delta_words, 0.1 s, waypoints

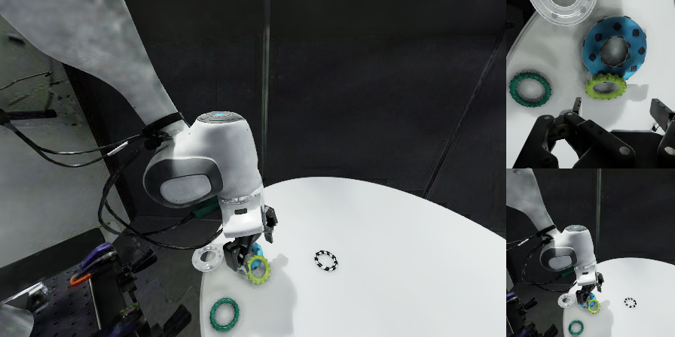R 8 403 302, 17 98 4, 65 -14 75, 88. Camera 473, -1 48 88, 100 1 0

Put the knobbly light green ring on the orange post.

R right 1 down 35 near 1 tipaway 0 close 8
